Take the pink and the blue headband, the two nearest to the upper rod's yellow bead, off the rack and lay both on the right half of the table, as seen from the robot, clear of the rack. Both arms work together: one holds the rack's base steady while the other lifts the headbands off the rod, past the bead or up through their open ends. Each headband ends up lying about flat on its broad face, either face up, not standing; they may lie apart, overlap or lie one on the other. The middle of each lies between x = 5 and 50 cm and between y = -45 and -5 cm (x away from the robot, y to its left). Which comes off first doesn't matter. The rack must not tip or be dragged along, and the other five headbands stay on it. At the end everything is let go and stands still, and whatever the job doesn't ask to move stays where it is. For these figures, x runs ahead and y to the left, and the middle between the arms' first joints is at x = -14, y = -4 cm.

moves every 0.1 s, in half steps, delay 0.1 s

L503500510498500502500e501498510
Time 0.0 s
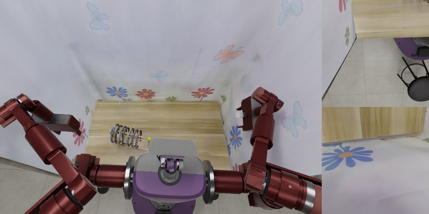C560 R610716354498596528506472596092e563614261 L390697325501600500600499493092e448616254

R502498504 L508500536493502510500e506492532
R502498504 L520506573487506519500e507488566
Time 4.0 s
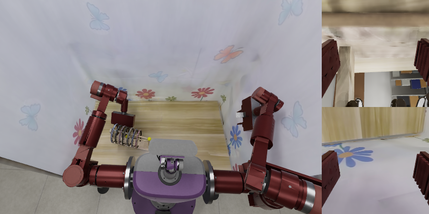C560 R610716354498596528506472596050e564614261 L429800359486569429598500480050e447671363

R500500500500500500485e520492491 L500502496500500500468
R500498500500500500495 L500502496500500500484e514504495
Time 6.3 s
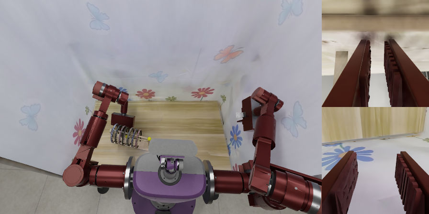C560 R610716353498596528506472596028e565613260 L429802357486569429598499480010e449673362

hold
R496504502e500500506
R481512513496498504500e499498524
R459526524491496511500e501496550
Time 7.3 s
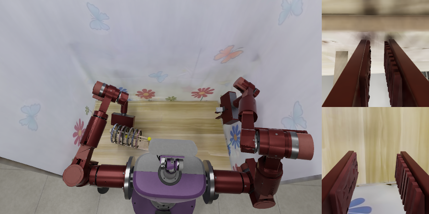C560 R585732366477596512503488599028e566615287 L429802357486569429598499480010e449673362

R337606519470492542500e500562642
R328606507468494544500e499576638
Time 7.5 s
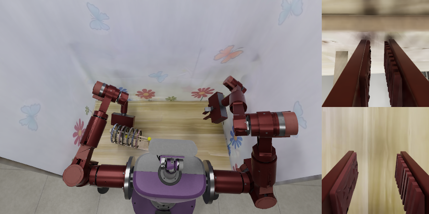C560 R565745370460591499500501600028e566621305 L429802357486569429598499480010e449673362

R324602495468496546500e497590632
R325594483468500548500e498602622
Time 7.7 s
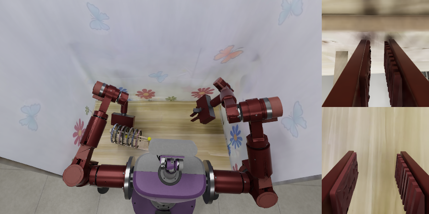C560 R551754371449586491498509600028e566627316 L429802357486569429598499480010e449673362

R329582477467504550500e498610610
R340568474468506548500e497616596
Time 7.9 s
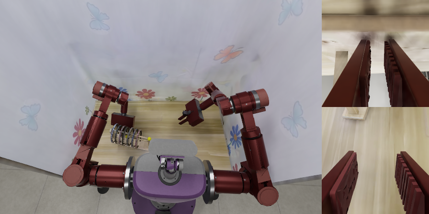C560 R528765369431570480495522597028e565640332 L429802357486569429598499480010e449673362

R358552471472508544500e498612576
R370542473472510544500e497612564
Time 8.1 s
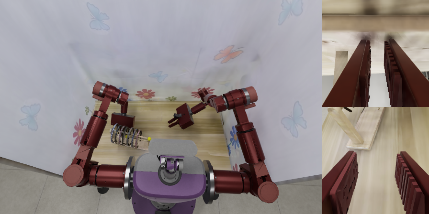C560 R511772367420554475492532594028e565652341 L429802357486569429598499480010e449673362

R393534476474510537500e497606552
R409524481478510531500e498592538
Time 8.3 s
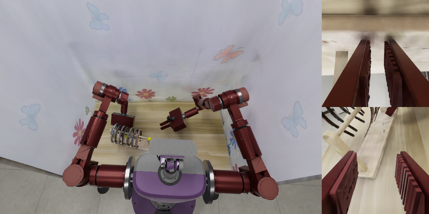C560 R498776364412539474490540591028e565663348 L429802357486569429598499480010e449673362

R429516486483510527500e497576526
R449512491487508521500e497558516
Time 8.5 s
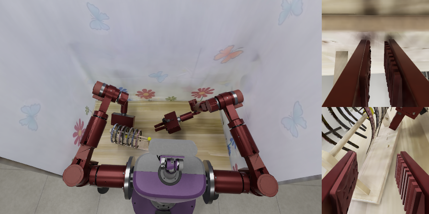C560 R491777363408529474489544589028e565670351 L429802357486569429598499480010e449673362

R474506495493504510500e498532508
R490502497e500510502
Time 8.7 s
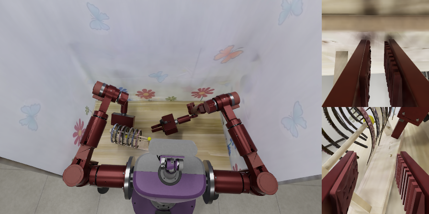C560 R485779362405520476488548587028e564677353 L429802357486569429598499480010e449673362

hold
hold
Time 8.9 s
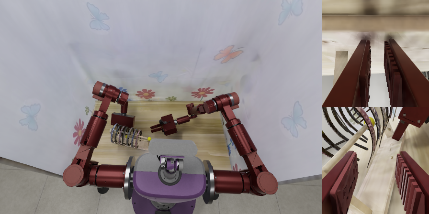C560 R484779362405519476488548587028e564678353 L429802357486569429598499480010e449673362

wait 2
R490502497
R478504493
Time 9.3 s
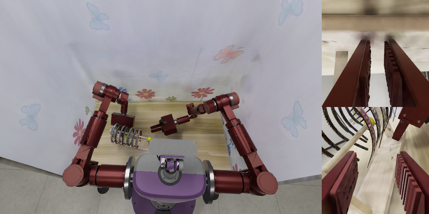C560 R484779362405519476488548587028e564678353 L429802357486569429598499480010e449673362

R472504492500502500500e521502511
R471504490e531502516
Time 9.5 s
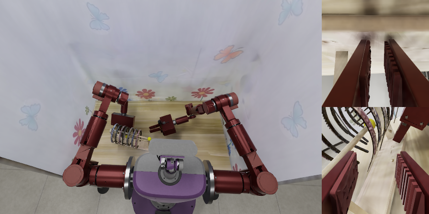C560 R481779361405518476488548587028e564678353 L429802357486569429598499480010e449673362

R476502493
R484502495
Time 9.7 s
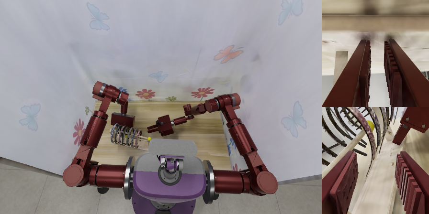C560 R478779360404519477489548587028e566679354 L429802357486569429598499480010e449673363

R484502495e525504513
R478504491500502500500e533508516
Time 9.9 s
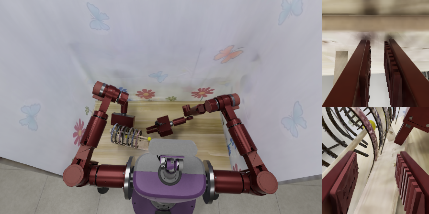C560 R476779359404519477488548587028e567679355 L429802357486569429598499480010e449673363

R472500492
R474502491
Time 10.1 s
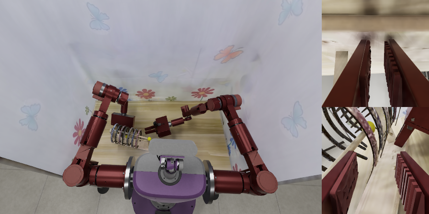C560 R474780359404519478489548587028e570680356 L429802357486569429598499480010e449673363

R474504491e519512511
R474506493e527516515
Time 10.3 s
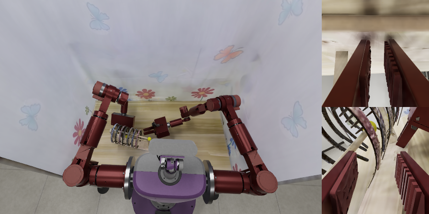C560 R470780357404519478489548587028e570681357 L429802357486569429598499480010e449673363

R480500497
R486502497
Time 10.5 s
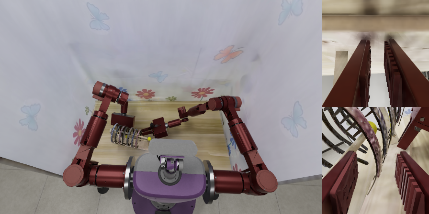C560 R468781357404518478489548587028e572683358 L429802357486569429598499480010e449673363

R484504495e519512509
R484504495e525516513
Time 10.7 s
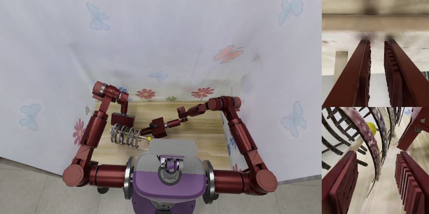C560 R466781357404518478489548587028e572684358 L429802357486569429598499480010e449673363

R488502499
R494502500500500500472
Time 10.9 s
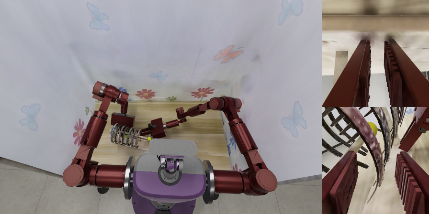C560 R465781356404518478489548587028e574685359 L429802357486569429598499480010e449673363

R498500500500500500472
R500500500500500500493
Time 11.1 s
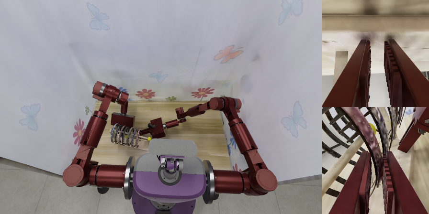C560 R464781356404518478489548587006e574686359 L429802357486569429598499480010e449673363

hold
hold
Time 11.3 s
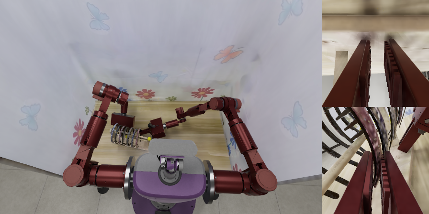C560 R464781356404518478489548587005e574686359 L429802357486569429598499480010e449673363

hold
R511480509
R519458521
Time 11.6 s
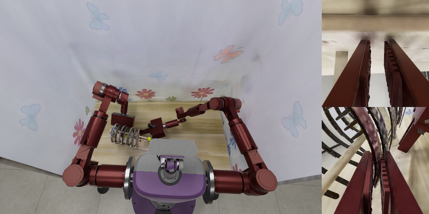C560 R465781357404519478489548587005e575685359 L429802357486569429598499480010e449673363

R521426521e544440500
R521406511e552420493
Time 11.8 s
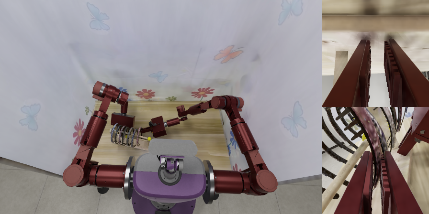C560 R467776359404519478489548587005e577680359 L429802357486569429598499480010e449673363

R512444505
R502482504
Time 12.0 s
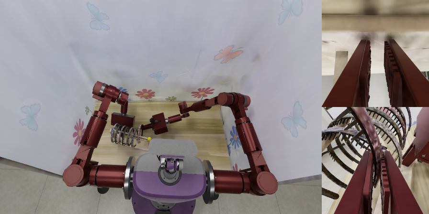C560 R468766360404518478489548587005e581674358 L429802357486569429598499480010e449673363

hold
hold
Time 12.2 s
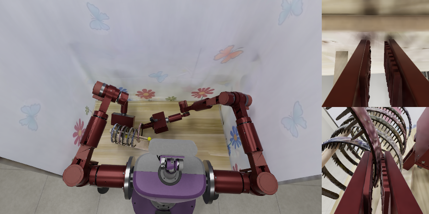C560 R468765360404518478489548587005e582672358 L429802357486569429598499480010e449673363

hold
R504484496e496480492
R511442487498498500497e480434471
R521396481e465386440
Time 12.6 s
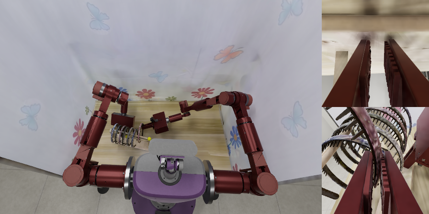C560 R469765360404519478490548587005e582671358 L429802357486569429598499480010e449673363

R531372478e453362412
R537372482e452366396
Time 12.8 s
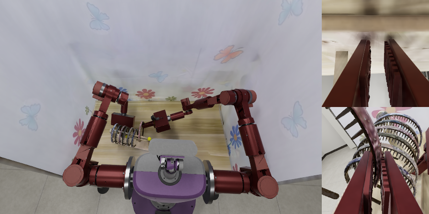C560 R471754357404518477488549586005e578659352 L429802357486569429598499480010e449673363

R535392488504502498497e457394400
R524430495e472434429
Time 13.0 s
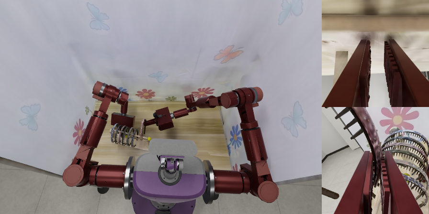C560 R476737355404518477489549586005e572643339 L429802357486569429598499480010e449673363

R508472500e489476473
R500494500
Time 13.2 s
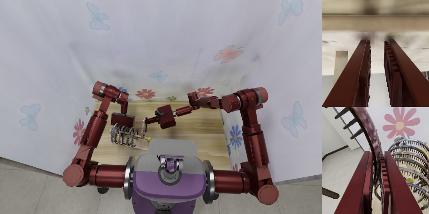C560 R478731354404519478489548587004e570637333 L429802357486569429598499480010e449673363

hold
hold
